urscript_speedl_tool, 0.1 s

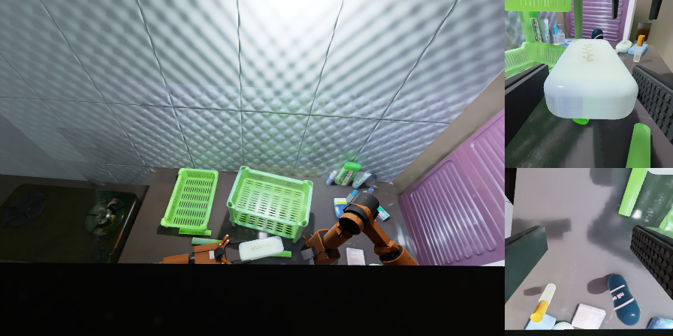R 192 797 177, -10 99 -3, -21 1 98, 71. L -14 835 225, 97 16 20, 20 -1 -98, 68. Base. Camera 944, 0 81 59, 100 0 0

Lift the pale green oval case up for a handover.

speedl(in_tool([-0.131, -0.061, -0.013, -0.01, -0.01, 0.16]), a=5) # right
rq_move(0) # right
speedl(in_tool([0.012, 0.020, 0.030, -0.13, -0.01, 0.01]), a=5) # left
rq_move(43) # left
set_base([0.000, 0.000, 0.00])
